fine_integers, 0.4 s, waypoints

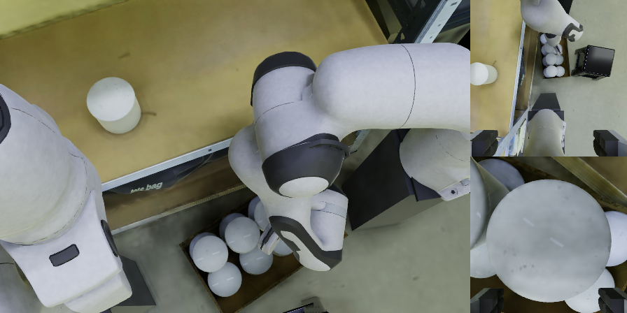R 16 -101 180, -8 -10 -99, 58 -81 4, 77. L 8 211 905, 2 1 -100, -99 -13 -2, 78. Camera -130 93 1409, 28 -10 -95, -34 -94 0
1567,-10088,18039,29206,9274,-1611,7749,766,21079,90545,-23462,20535,-155,7764

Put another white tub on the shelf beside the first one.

2259,-9482,17404,29194,9188,-1624,7800,763,21085,90544,-23458,20526,-146,7800
